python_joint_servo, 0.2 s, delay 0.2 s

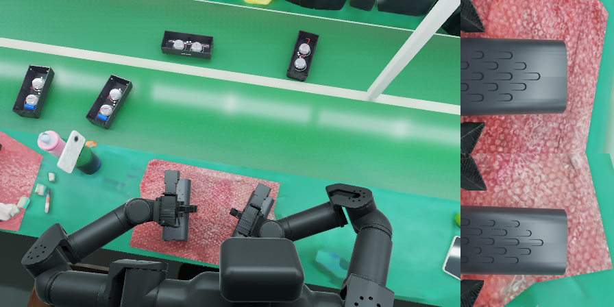R joints -70 -22 120 -120 -142 -43 -72, 274 -22 11, 17 -6 -98, -34 -94 0, 108. L joints -7 68 -37 -128 119 33 70, 287 257 50, 21 2 -98, 8 -100 0, 108. Camera 61 56 1315, 34 2 -94, 10 -99 1
right.servo_j([-1.218, -0.385, 2.100, -2.091, -2.481, -0.757, -1.263])
right.gripper.move(0.108)
left.servo_j([-0.125, 1.181, -0.651, -2.227, 2.082, 0.575, 1.213])
left.gripper.move(0.108)

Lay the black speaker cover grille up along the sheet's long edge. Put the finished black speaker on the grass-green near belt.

right.servo_j([-1.205, -0.382, 2.105, -2.072, -2.480, -0.757, -1.249])
right.gripper.move(0.080)
left.servo_j([-0.120, 1.172, -0.659, -2.211, 2.064, 0.578, 1.201])
left.gripper.move(0.080)
